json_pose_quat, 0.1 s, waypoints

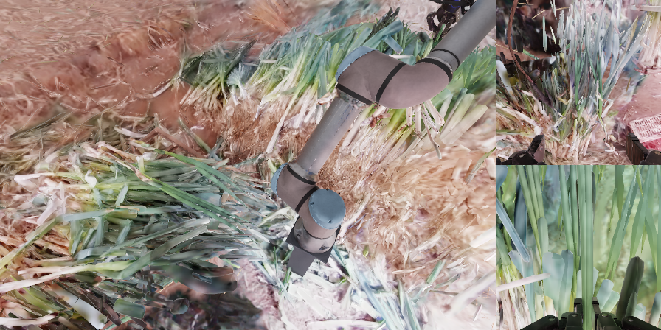R -108 -1188 868, -6 -15 -99, -100 6 6, 12. L 376 503 854, 52 -2 -85, 3 100 0, 88. Camera 24 8 1361, 30 -52 -80, -87 -50 0
{"right": {"position": [-0.108, -1.188, 0.868], "rotation": [0.074, 0.687, -0.723, 0.031], "gripper": 0.012}, "left": {"position": [0.376, 0.503, 0.854], "rotation": [0.270, 0.012, 0.963, -0.005], "gripper": 0.088}}

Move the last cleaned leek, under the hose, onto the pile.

{"right": {"position": [-0.178, -1.206, 0.848], "rotation": [0.059, 0.688, -0.722, 0.044], "gripper": 0.000}}
